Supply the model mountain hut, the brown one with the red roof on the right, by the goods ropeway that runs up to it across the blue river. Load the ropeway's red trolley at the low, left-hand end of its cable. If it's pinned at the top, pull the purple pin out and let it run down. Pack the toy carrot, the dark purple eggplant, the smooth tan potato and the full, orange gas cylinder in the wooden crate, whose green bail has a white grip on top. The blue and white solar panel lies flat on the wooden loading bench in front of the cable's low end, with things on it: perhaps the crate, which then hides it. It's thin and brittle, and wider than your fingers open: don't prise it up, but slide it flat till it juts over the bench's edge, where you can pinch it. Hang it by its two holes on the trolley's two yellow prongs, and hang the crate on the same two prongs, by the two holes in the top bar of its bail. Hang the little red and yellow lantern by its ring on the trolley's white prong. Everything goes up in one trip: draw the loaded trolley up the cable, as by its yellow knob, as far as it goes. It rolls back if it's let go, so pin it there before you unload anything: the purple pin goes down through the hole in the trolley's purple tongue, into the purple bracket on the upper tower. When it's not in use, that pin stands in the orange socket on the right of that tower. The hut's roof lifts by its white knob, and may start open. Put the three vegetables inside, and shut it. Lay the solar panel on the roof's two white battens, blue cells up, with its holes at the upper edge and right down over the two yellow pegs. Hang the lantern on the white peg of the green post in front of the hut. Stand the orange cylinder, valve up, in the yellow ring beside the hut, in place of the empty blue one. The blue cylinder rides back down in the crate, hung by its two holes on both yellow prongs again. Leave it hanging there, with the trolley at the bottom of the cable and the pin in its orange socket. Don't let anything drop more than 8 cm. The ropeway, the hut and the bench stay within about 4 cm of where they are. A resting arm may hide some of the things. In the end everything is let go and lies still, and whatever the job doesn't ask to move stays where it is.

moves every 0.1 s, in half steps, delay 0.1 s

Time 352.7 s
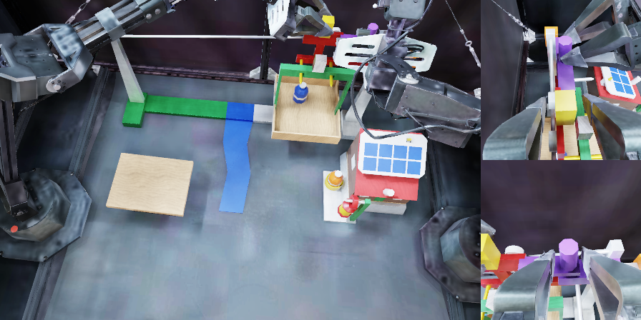C564 R561625382509535593600501490023 L539624383591542495496498400032

R500498500500500500490 L500502500499500502488
R500498500500500500491 L500504500500502500488
R500498500500500500494 L500500500500500500490
R500498500500498500494 L500500500500500500494
R500498500500500500504 L500498500500500500494
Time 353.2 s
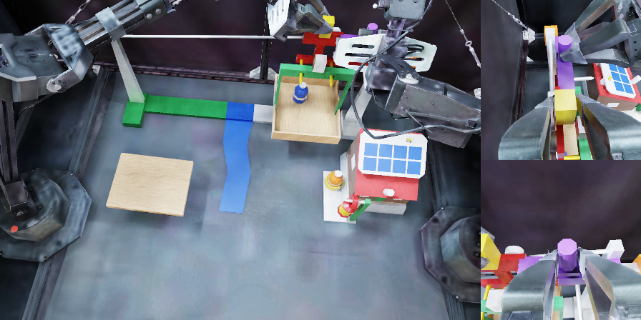C564 R561625382509535593600501490015 L539624383591542495496498400018

L499500502500500500494
L499500502500500500504
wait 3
R500486500
R502470501
R502456501
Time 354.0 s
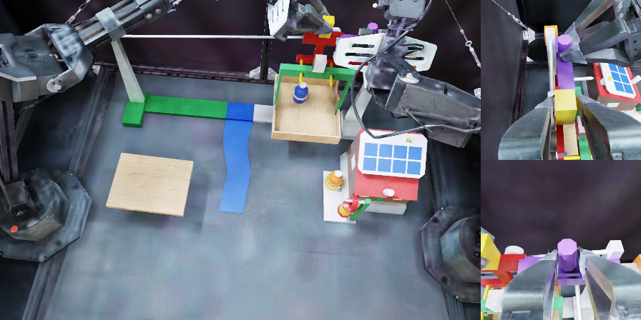C564 R561624382509535593600500491015 L539624383591542495496498400018

R502450501
R503444502
R503440499
R522438500
R539438500
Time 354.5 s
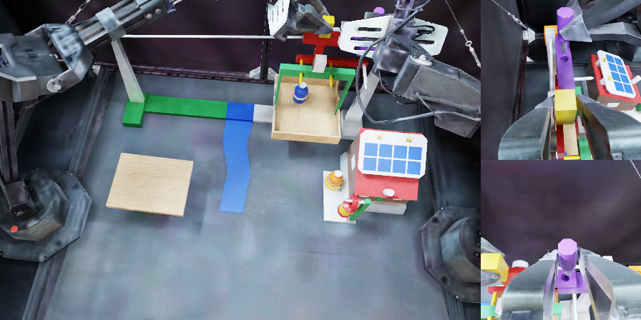C564 R561615382509535593600499491015 L539624383591542495496498400018

R565454501 L482502502
R579470501 L463504504
R587488502 L433508505
R585498500 L411512506
R584508502 L399514508
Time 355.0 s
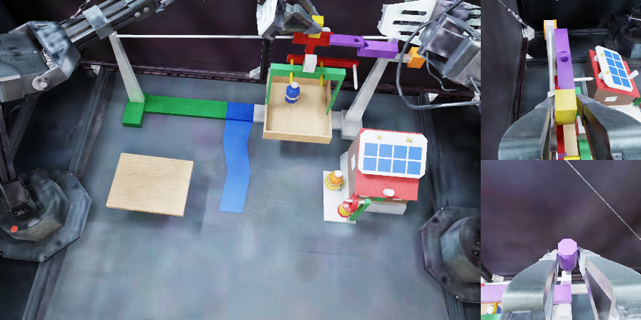C564 R576608382509535593599501490015 L532625384591542494495497400018

R581516503 L395514508
R558540508 L395516508
R534558514 L393516511
R511560512 L392516508
R502548508 L392516508
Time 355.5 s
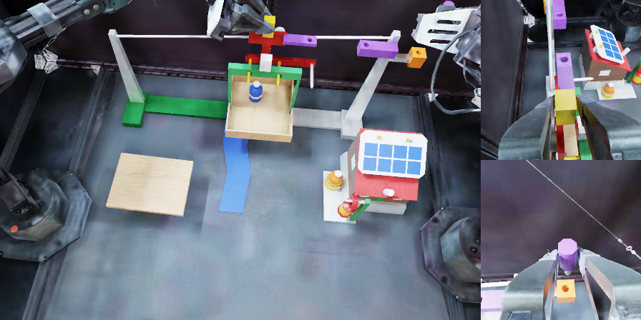C564 R589615384509535593599501490015 L511627385591541494495497400018

R499540504 L394518509
R501536503 L395516508
R501530503 L394518509
R501526503 L392518508
R501516503 L395518508
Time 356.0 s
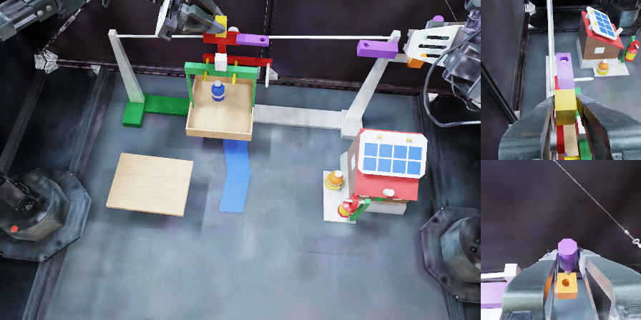C564 R590623384509535593600501490015 L489629387591541494495498400018

R499510502 L394518509
R500506500 L405516507
R499506502 L416516505
L436514504
L452512503
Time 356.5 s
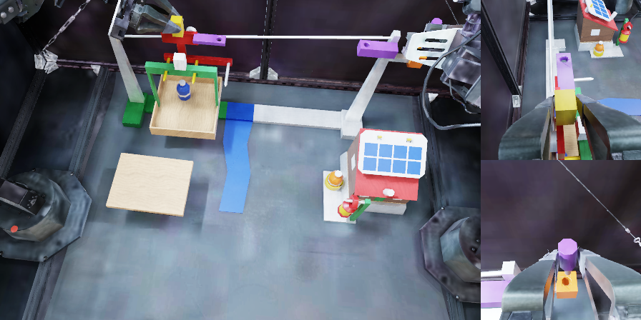C564 R590624385509535593600501490015 L469631389591541495495498400018

L462510503
L467510502
L477508501498498499524
L488508499498500499524
L494508498497500501516
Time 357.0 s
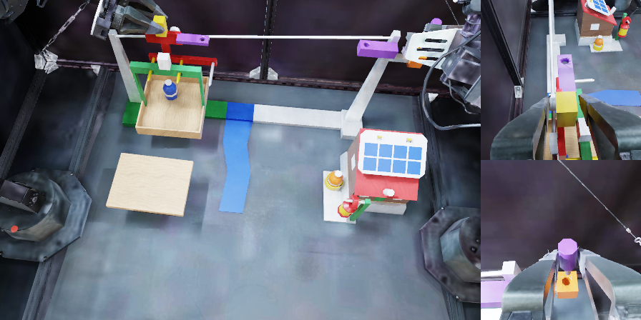C564 R590624385509535593600501490015 L462632390591541495496498400025

L496512499
L497512498
L497510498
L497512498
L483506500
L470498501
L447488502
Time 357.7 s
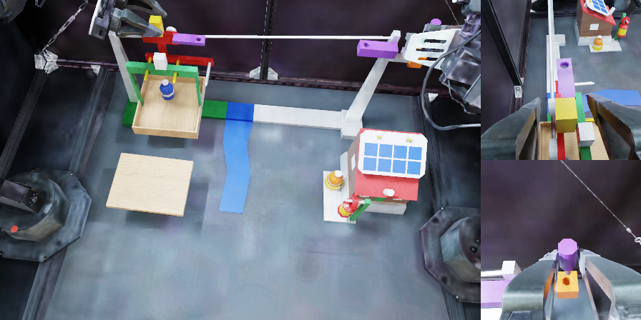C564 R590624385509535593600501490015 L462632390591541495495498400041

L433478505
L428472506
L428470506
L443478505
L457484502
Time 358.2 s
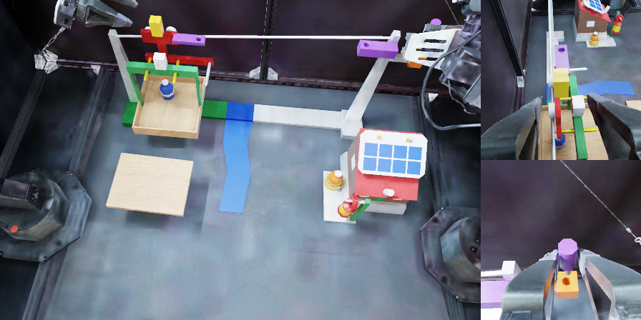C564 R590624385509535593600501490015 L448626391591540495496498400041

L477494501
L490500500
L496502499
L497502501
L496504502
